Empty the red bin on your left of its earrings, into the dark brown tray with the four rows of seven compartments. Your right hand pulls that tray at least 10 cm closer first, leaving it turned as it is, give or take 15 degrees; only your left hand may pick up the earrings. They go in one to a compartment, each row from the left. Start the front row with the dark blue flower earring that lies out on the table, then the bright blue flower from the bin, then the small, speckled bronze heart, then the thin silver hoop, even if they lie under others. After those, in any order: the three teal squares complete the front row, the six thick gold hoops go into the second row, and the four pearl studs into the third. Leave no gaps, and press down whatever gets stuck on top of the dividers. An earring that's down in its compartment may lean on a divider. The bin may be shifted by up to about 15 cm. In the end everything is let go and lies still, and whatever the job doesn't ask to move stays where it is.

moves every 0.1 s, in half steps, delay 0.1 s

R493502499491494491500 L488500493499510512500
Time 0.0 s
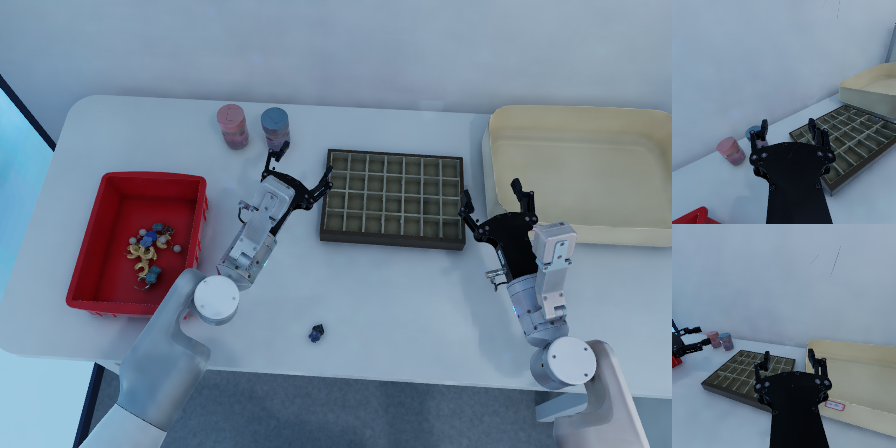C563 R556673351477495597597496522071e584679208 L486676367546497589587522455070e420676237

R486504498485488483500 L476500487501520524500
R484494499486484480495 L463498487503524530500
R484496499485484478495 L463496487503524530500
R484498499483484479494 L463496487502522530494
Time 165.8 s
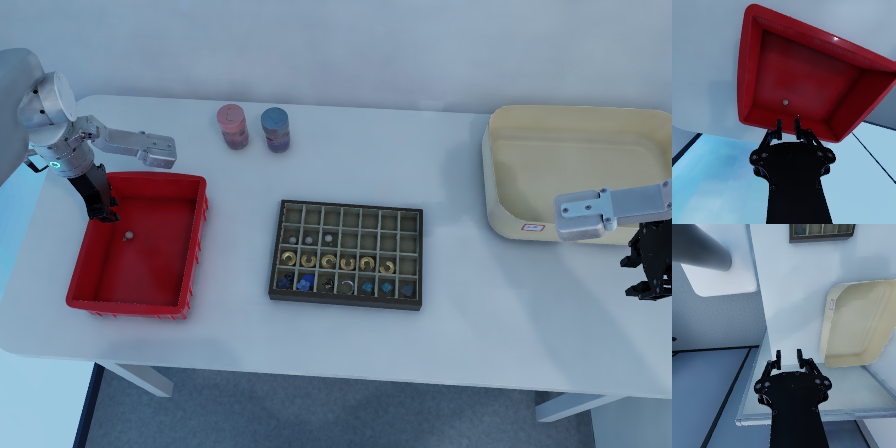C563 R587649306500600500507500600030e617572234 L408689350500600499525499403021e405593277

L498520501500494500500
L498542501500490500500
L499556498500488500500
L502558499500488500500e488548503
L502556499498488501500e487554502
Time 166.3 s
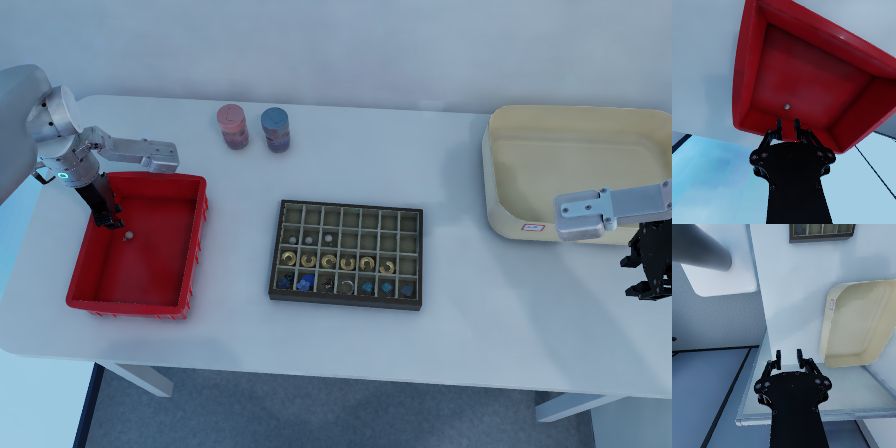C563 R587649306500600500507500600030e617572234 L408697351500600500532501405021e405597278

L505560496499488498500
L502556495499494498500
L500550496
L500536500
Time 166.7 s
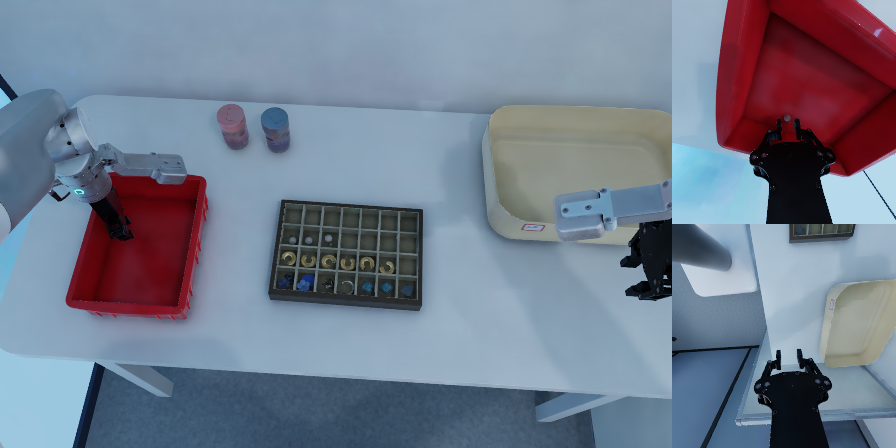C563 R587649306500600500507500600030e617572234 L408707350500600500538500407021e404605279

L502528499e495532498
L503518501e491530495
L503516496
L499510498500498500495
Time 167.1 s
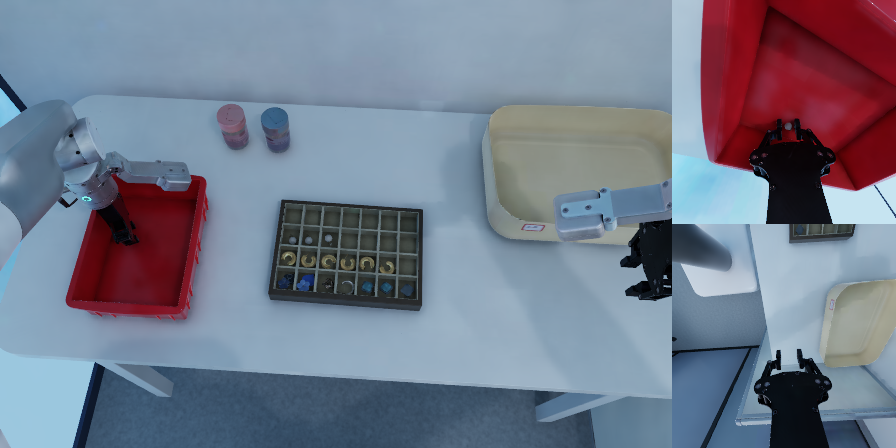C563 R587649306500600500507500600030e617572234 L408712350500600500537500407021e404610279

L500504500500498500495
L500502500500500500492
L500502500500500500492
L500502500500500500493
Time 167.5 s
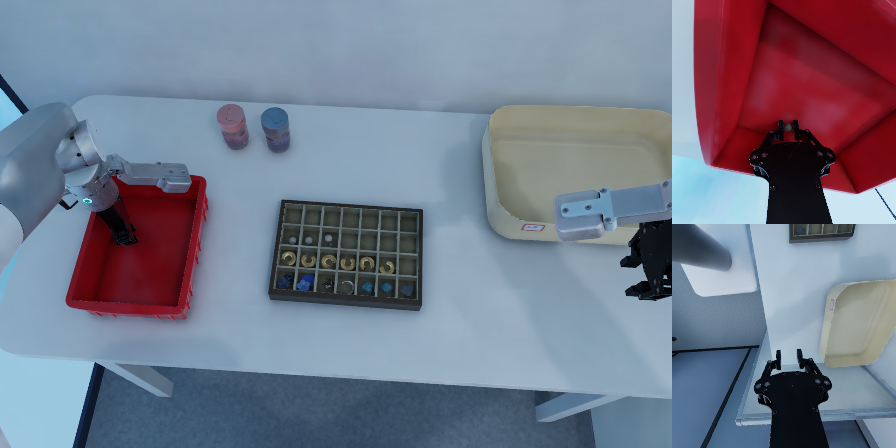C563 R587649306500600500507500600030e617572234 L408713350500600500538500407014e404611279

L500502500500500500495
L500488500500500500495
L500476500500500500495
L505446502500500500495
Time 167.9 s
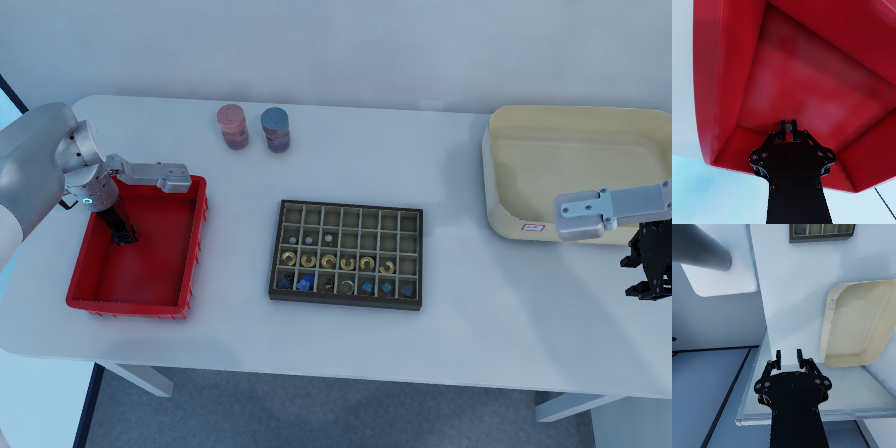C563 R587649306500600500507500600030e617572234 L408712350500600500538500407010e404610279

L509426500500500500506
L515418504
L520420504
L523428502
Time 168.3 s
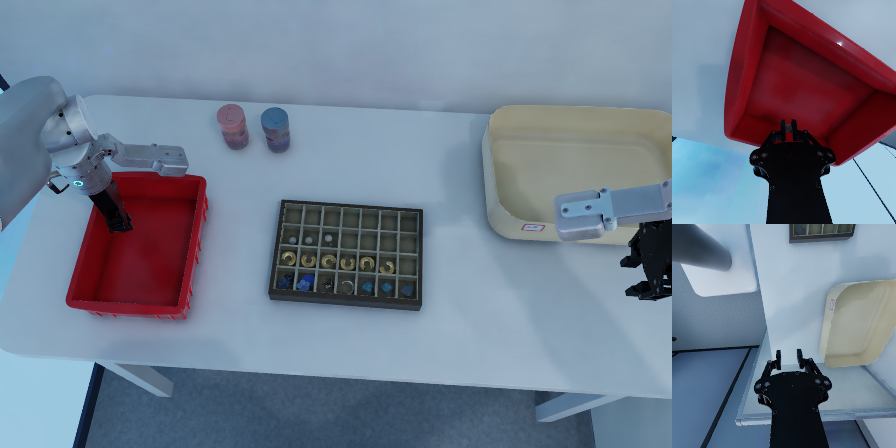C563 R587649306500600500507500600030e617572234 L411699350500600499538499407010e402603277

L525432501
L514460502
L504484503
hold
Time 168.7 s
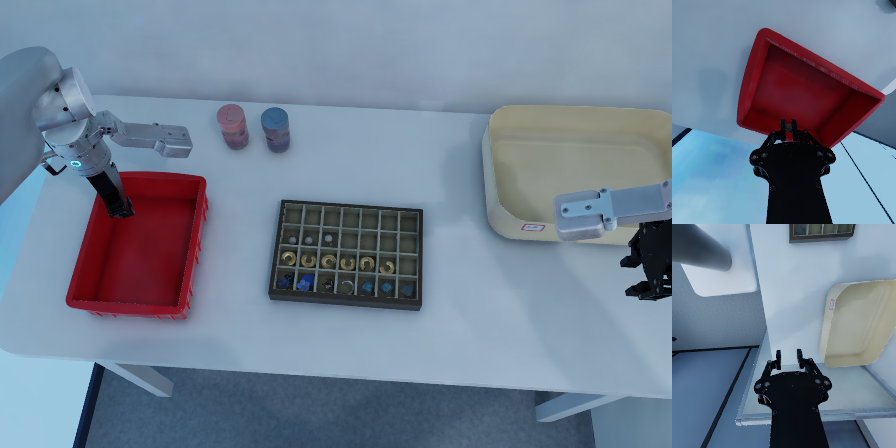C563 R587649306500600500507500600030e617572234 L414688350500600500538500407010e402598276

hold
L511500504e507500505
L544502516500506504500e524502522
L591506531501516506500e551506540
L643514537503524505500e576512554
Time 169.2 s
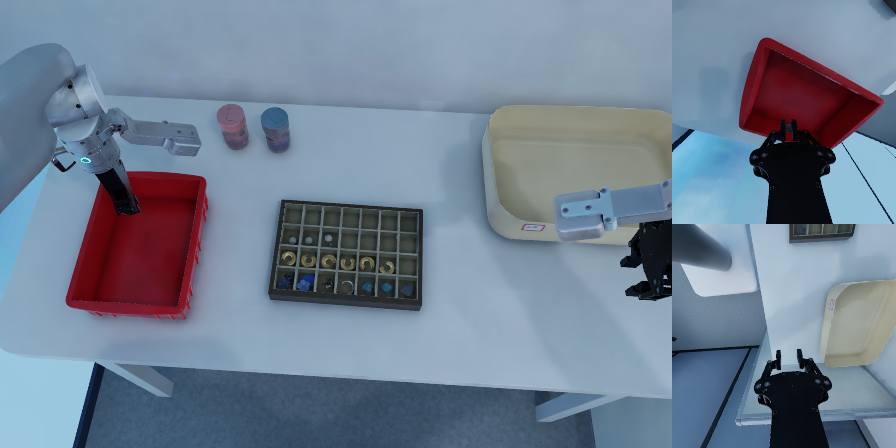C563 R587649306500600500507500600030e617572234 L419688352498600500536501407010e405598278

L681524534503526505500e594520561
L712532519499530503500e612530561
L733540498498532501500e622538554
L736544473498530496500e622542540
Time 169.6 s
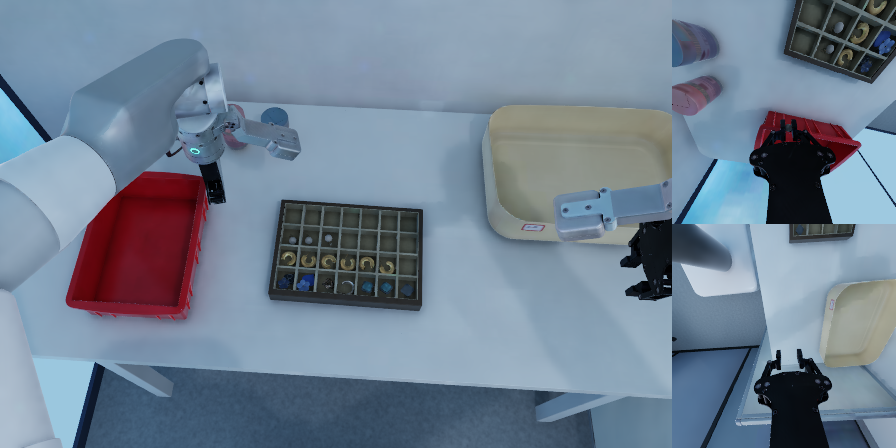C563 R587649306500600500507500600030e617572234 L455693358495600502518503402010e424602289

L726542452497528495500e615540526
L695536443495524494500e603538514
L652528446495520494500e581532507
L592518461496510497500e550520502
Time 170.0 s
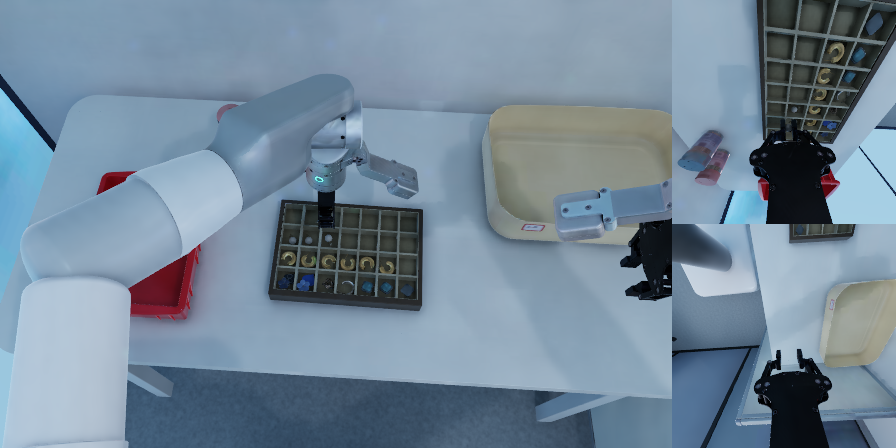C563 R587649306500600500507500600030e617572234 L497700350499600501501501400010e444609294

L539508483e522508500
L510502497
hold
hold
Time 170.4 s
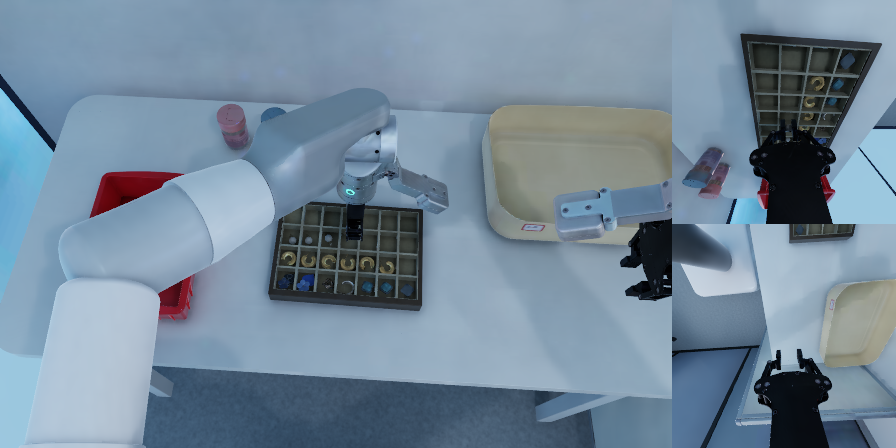C563 R587649306500600500507500600030e617572234 L504701346500600500498500400010e450611294

hold
L501508497
L501516497
L502520499
L502518499
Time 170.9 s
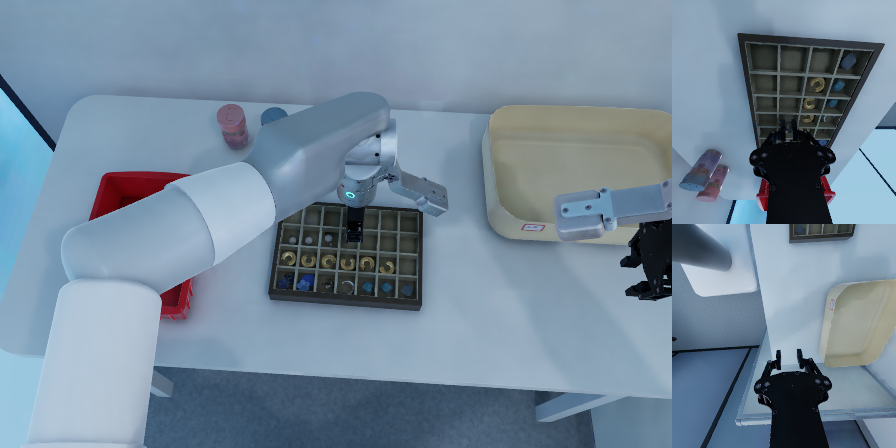C563 R587649306500600500507500600030e617572234 L505703346500600500498500400010e450612294

L500514500
L500512500
L501508502502502499514
L500504500502502499511
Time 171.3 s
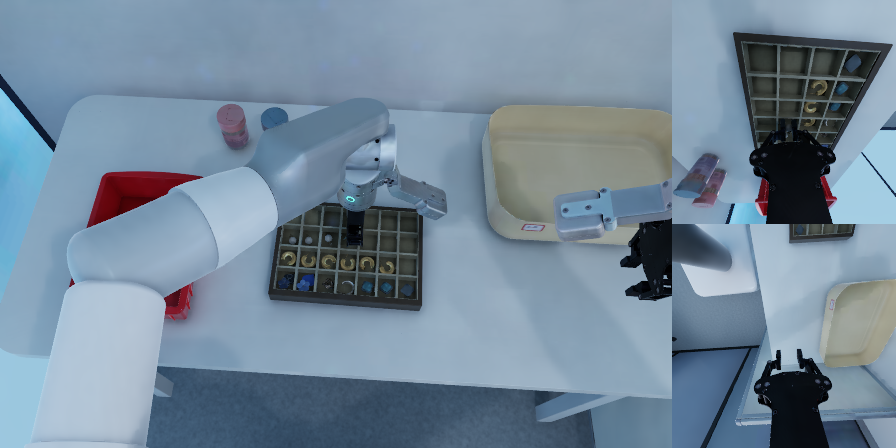C563 R587649306500600500507500600030e617572234 L505706346500600500498500400012e451614294

L499502498500500500507
L498500501
L498480501
L498462501
